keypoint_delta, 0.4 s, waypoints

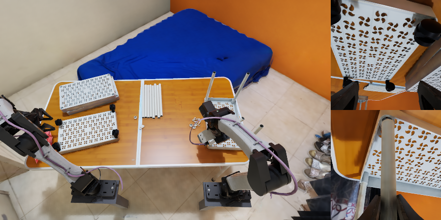R 259 815 366, 37 92 15, -32 -3 95, 15. L -582 797 428, 43 87 24, -47 -1 88, 61. Camera 947, -1 85 53, 100 1 0

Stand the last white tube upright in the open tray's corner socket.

R502507499494499515504500487 L500500500500500500500499500
